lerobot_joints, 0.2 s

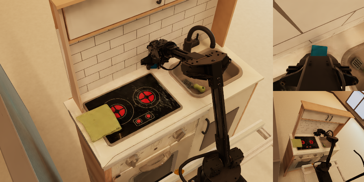R joints -7 29 -1 -6 37 19, 438 -69 28, 37 -15 -92, -37 -93 0, 31. Camera -195 376 799, 55 -33 -76, -50 -86 1
{"j1.pos": -7.1, "j2.pos": 29.3, "j3.pos": -0.7, "j4.pos": -5.5, "j5.pos": 37.2, "j6.pos": 18.6, "grip.pos": 56}

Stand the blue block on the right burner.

{"j1.pos": -6.6, "j2.pos": 26.9, "j3.pos": -0.4, "j4.pos": -5.5, "j5.pos": 38.7, "j6.pos": 18.9, "grip.pos": 0}
